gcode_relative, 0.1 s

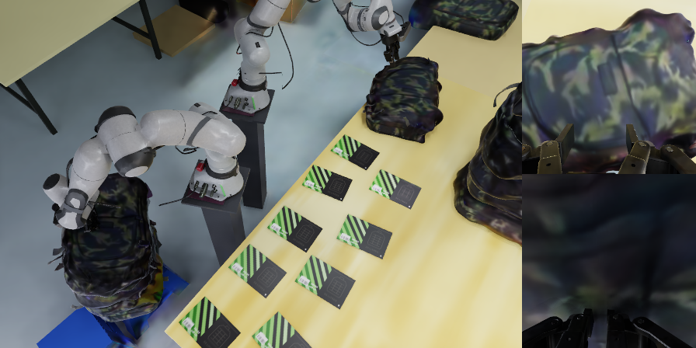R -504 -518 61, 9 4 -100, -38 92 0, 16. L 634 572 242, 41 -13 -90, -28 -96 1, 59. Camera 411 -1104 1517, -17 56 -81, 97 24 -4

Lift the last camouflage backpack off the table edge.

T1 G91 G1 X0.2 Y0.2 Z-7.9 A-0.1 B-0.6 C0.0 S0.2
T2 G91 G1 X10.2 Y-3.3 Z-7.7 A-0.1 B0.5 C1.8 S59.5
